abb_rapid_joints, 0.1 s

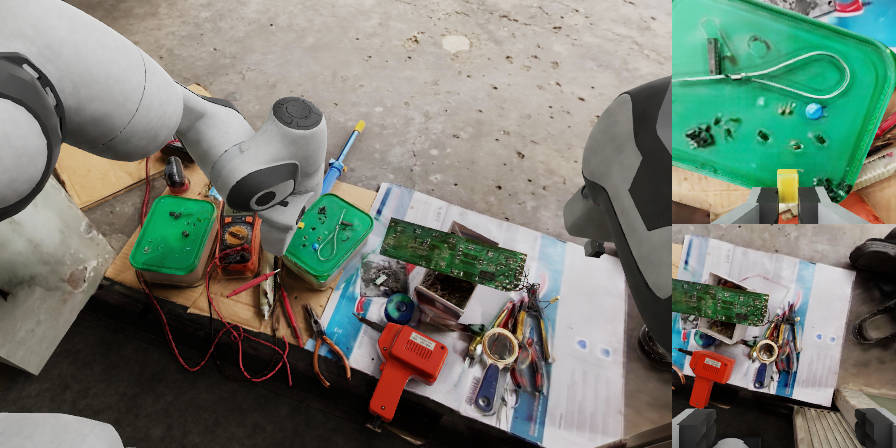R joints -10 -34 -15 -147 -8 112 27, 323 -399 370, -1 3 -100, -3 -100 -3, 78. L joints 9 22 -28 -133 31 148 102, 479 50 107, 2 9 -100, -98 20 0, 11. Camera 6 -100 840, 54 8 -83, 15 -99 0
T_ROB_R: MoveAbsJ [-10.3,-34.5,-15.5,-146.7,-8.3,112.0,26.6], vmax, fine, tool0;
T_ROB_R: g_MoveTo 78.0;
T_ROB_L: MoveAbsJ [8.5,21.8,-27.9,-132.9,30.6,148.1,102.0], vmax, fine, tool0;
T_ROB_L: g_MoveTo 10.6;

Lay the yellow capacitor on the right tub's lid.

T_ROB_L: MoveAbsJ [6.3,24.7,-26.1,-130.8,32.8,148.2,98.3], vmax, fine, tool0;
T_ROB_L: g_MoveTo 6.7;
